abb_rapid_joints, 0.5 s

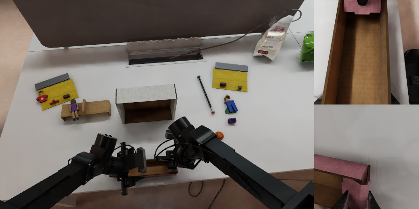R joints 29 116 85 -50 -12 28, 335 -69 35, -1 26 -97, 3 -97 -26, 21. L joints -21 113 63 -16 37 59, 332 52 12, 3 -69 -72, -100 -4 0, 55. Camera 164 0 748, 51 -3 -86, -6 -100 0
T_ROB_R: MoveAbsJ [29.4,116.2,84.8,-50.0,-12.4,28.3], vmax, fine, tool0;
T_ROB_R: g_MoveTo 21.1;
T_ROB_L: MoveAbsJ [-20.9,113.4,62.9,-16.4,36.9,58.5], vmax, fine, tool0;
T_ROB_L: g_MoveTo 55.0;

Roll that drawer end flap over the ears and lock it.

T_ROB_R: MoveAbsJ [34.3,122.4,92.8,-58.9,1.0,33.0], vmax, fine, tool0;
T_ROB_R: g_MoveTo 0.0;
T_ROB_L: MoveAbsJ [-20.9,113.4,62.9,-16.5,37.0,58.6], vmax, fine, tool0;
T_ROB_L: g_MoveTo 52.2;
